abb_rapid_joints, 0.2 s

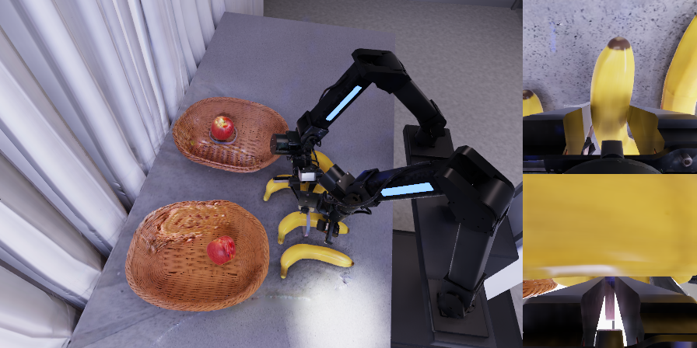R joints 16 134 75 -17 -64 -76, 353 15 49, -16 90 -41, -98 -18 -1, 9. L joints -37 108 53 -18 -6 -27, 301 56 38, 30 -7 -95, 15 99 -2, 37. Camera 407 532 958, 7 -55 -83, -99 -13 0
T_ROB_R: MoveAbsJ [15.9,134.0,74.5,-16.9,-64.0,-76.1], vmax, fine, tool0;
T_ROB_R: g_MoveTo 8.7;
T_ROB_L: MoveAbsJ [-37.1,108.1,53.1,-18.2,-6.4,-26.9], vmax, fine, tool0;
T_ROB_L: g_MoveTo 36.8;

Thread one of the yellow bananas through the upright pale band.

T_ROB_R: MoveAbsJ [16.0,133.9,74.6,-17.1,-62.7,-76.0], vmax, fine, tool0;
T_ROB_R: g_MoveTo 0.0;
T_ROB_L: MoveAbsJ [-37.1,109.7,53.9,-18.0,-8.2,-29.4], vmax, fine, tool0;
T_ROB_L: g_MoveTo 0.0;
